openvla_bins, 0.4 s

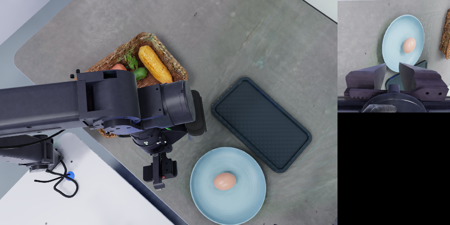R 245 264 608, -40 -23 89, -52 -74 -43, 24. L 0 97 554, 30 56 77, -4 -80 59, 58. Camera 781, 0 -24 -97

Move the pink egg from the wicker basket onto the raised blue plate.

done
